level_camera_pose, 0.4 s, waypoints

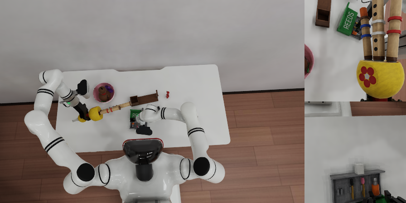R -120 1246 246, -34 94 4, -94 -35 4, 24. L -362 1034 237, 22 93 -30, 21 -34 -92, 30. Camera 1300, 0 95 30, 100 0 0
R470811311466594504406465504024 L409758309522593470521466408030

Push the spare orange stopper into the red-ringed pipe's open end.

R467819312466594503406465503022 L409758309522593470521466408000
